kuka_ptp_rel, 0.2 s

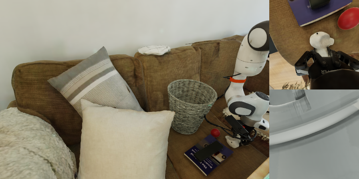R joints -11 66 -7 -118 122 173 -27, 296 -194 38, 0 0 -100, 94 -34 0, 52. Camera 60 699 842, 70 -44 -56, -51 -86 3

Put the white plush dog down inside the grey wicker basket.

PTP_REL {A1 -0.83, A2 -3.60, A3 0.74, A4 -2.89, A5 -1.61, A6 1.08, A7 0.74}
GRIP(12.5)
